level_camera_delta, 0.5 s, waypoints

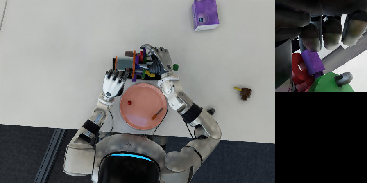R 17 734 217, -79 56 25, -8 31 -95, 46, tips -16 -68 127, -15 -127 125, -1 -82 78, 13 -84 74, 29 -88 66. L -37 773 173, 72 22 66, 9 -97 22, 17, tips 22 76 131, 19 105 130, 20 80 83, 32 82 74, 44 86 63. Camera 899, 0 99 12, 100 0 0

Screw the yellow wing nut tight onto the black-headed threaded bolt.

R499502500501500498480t503492499i502507499r500500500 L500500501501500500483t500500500m500500500
